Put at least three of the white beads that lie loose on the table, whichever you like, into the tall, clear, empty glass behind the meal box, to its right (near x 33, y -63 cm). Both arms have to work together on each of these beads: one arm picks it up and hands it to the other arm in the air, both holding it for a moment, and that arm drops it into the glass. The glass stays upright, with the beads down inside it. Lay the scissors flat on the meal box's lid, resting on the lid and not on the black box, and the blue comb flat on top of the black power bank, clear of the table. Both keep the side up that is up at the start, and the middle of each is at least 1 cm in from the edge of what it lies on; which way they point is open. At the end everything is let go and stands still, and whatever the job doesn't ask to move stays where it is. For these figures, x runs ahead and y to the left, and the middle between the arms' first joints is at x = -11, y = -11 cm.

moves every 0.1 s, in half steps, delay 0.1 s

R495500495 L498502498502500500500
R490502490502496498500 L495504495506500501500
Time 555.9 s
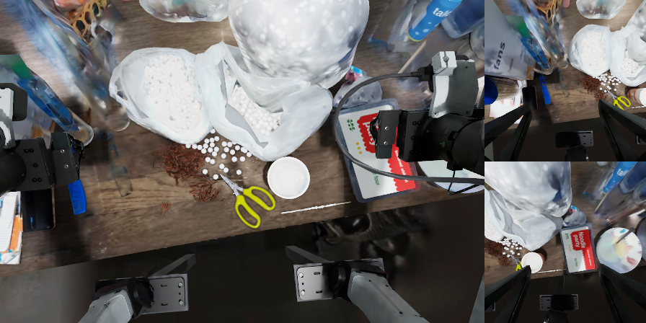C579 R565617289496589545600501507098 L428615279498589546600499507098

R473516481500490498485 L485526495510498502491
R456524473501484496485 L475540491514496503491
R445530469499480494477 L472556489514496501485
R445536469497480493484 L471564491512496500490
R446542472497482493477 L473570493512498500486
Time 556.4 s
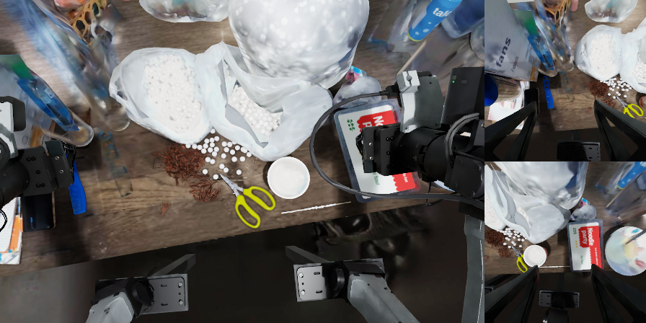C579 R556625284492591540598500519069 L421625279492585553599501513081

R448544472497482493484 L472572495512498500490
R447544470497484495477 L472572495512498500485
R446542472497484495484 L472570495512496500490
R446542472497484495477 L472570495513496498486
R448544474497484495484 L472570495513496498490
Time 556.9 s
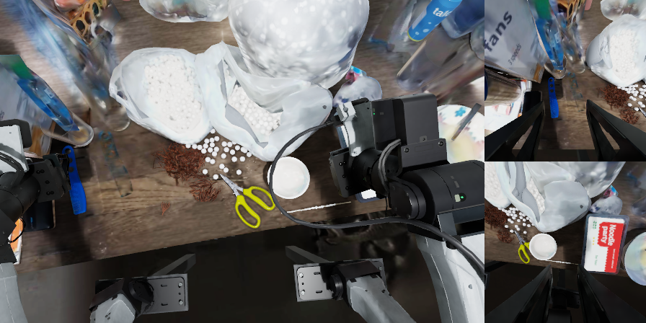C579 R543637278490594532594499535030 L412641279487580559598503519058

R448544474495484495493 L472572495513498498495
R448546474495484495500 L474572495512498500500
R450546476493484495500 L476574496509498498500
R451550479493486493500 L478574496507498495500
R449550480493486493500 L476576498509498496500
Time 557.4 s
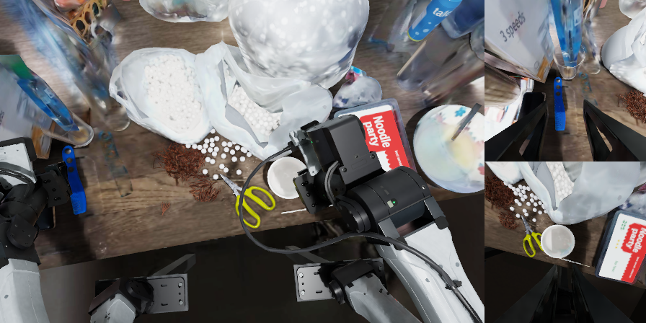C579 R533647272489596525588498548023 L404655278482575563597503525053

R445554477491484492500 L476582498509498496500
R444552473491484494500 L482580497507498495500
R444552473491484496500 L487576495507500495500
R442550471490484498500 L497566495503502494500
R440550470490484498500 L505560495501502494500
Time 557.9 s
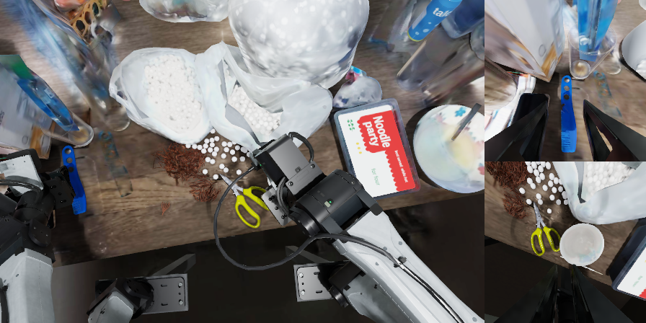C579 R521658266490598516580498560023 L397670278478571567596502529053

R439552468490482498500 L509546498
R441552467490482498500 L509538498
R462536477492488499500 L509526498
R467534480492490499500 L508516500501500496500
R466532484494492501500 L506508499
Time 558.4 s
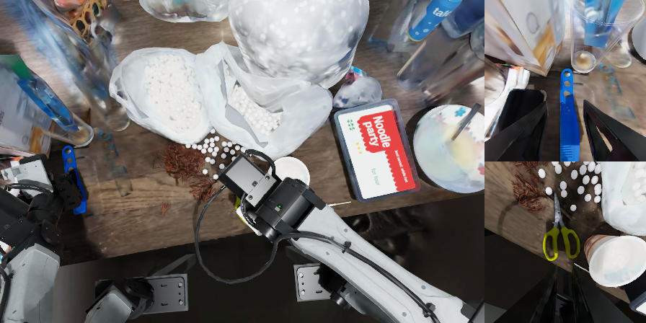C579 R510669261492599510571499570023 L397678278478571567596502529053

R469534482494492501500 L506508501
R478534486494494501500 L506508499
R485530491 L506508499
R489526492 L506506499
R492522490 L506506499
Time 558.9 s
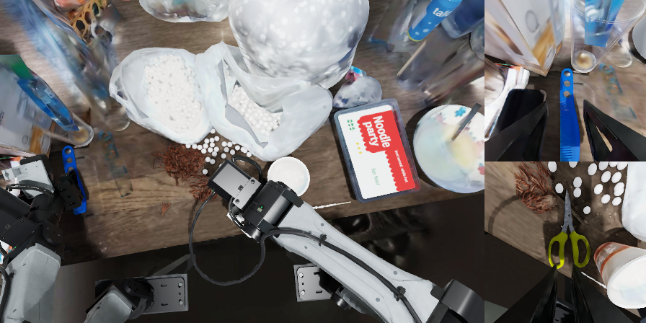C579 R507675260492599507569500573023 L397678278478571567596502529053

R491520492 L504506499
R493520495 L504506499
R494520497 L504506499
R494514497498498500500 L506506499
R496510497 L506506499
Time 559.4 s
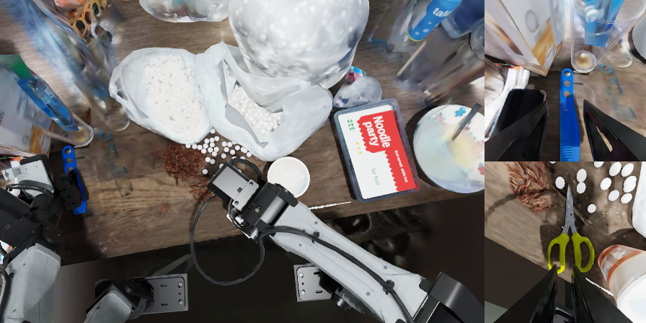C579 R506679259493599507569500573023 L397678278478571567596502529053

R498506500502500500500 L506506499
R498504502 L504506499
L504506499
R494500501 L504504499
R494500499 L504504499
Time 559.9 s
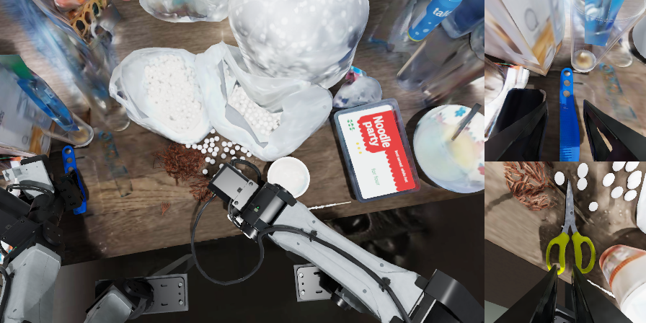C579 R507680259493600507569500573023 L398679278478571567596502530053

R494500499 L504504499
R494500499 L504504501
R496500501 L504502501
R496500501 L504502501
L504502501
L504502501
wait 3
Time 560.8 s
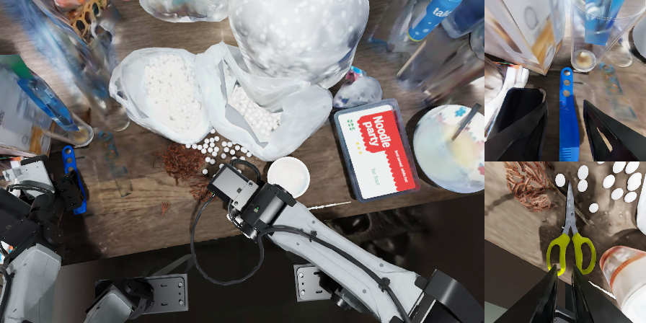C579 R506680259492599507569500573023 L398679278478571567595501530053

hold
hold
R498502500 L504504503
R498506500 L506508503500504500500
R500520498 L508522501500506500500
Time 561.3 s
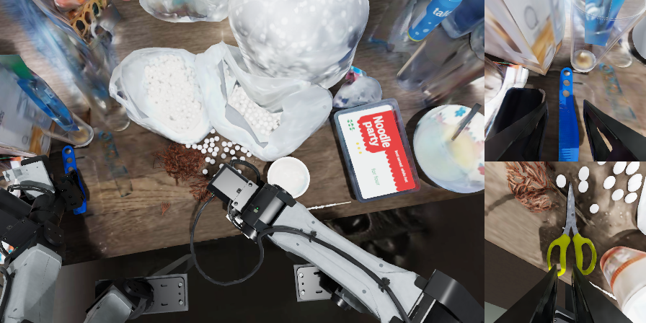C579 R506680259492599508568500573023 L398679278478571567595501530053

R501530496 L510530502500508500500
R503528496 L510528500498506500500
R505526497 L508524500
R502524498 L504518503
R503524496 L504520501
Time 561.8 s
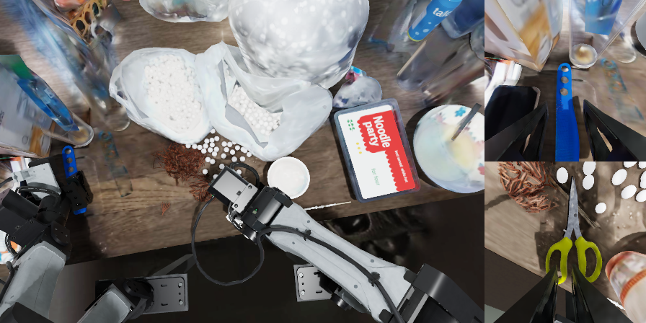C579 R505685259491599508568500573023 L398684278479570568596500529053

R503524496497498495500 L506520501
R502520498 L506516501
R502520498 L506514501
R502514498 L504508501
R502508498 L504506501
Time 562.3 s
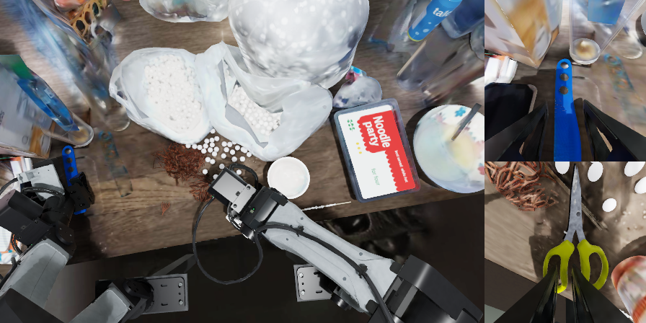C579 R505688259492599507568500573023 L399687278480571568596500529053

R502504498 L500502500498502502500
L498502498498498502500
hold
hold
hold
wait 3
